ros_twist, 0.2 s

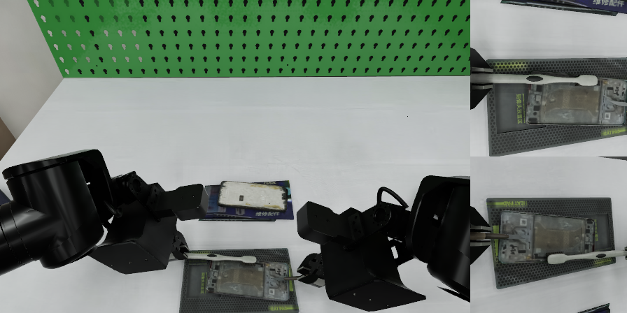R 349 -113 52, 5 47 -88, 99 -11 0, 9. L 399 127 44, -2 -36 -93, -100 5 1, 10. Camera 131 26 580, 70 -2 -71, -2 -100 1

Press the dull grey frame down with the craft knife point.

right_twist: {linear: {x: 0.000, y: 0.000, z: 0.000}, angular: {x: 0.00, y: 0.00, z: 0.00}}
right_gripper: {position: 0.000}
left_twist: {linear: {x: -0.004, y: -0.001, z: 0.005}, angular: {x: -0.01, y: 0.00, z: 0.02}}
left_gripper: {position: 0.003}
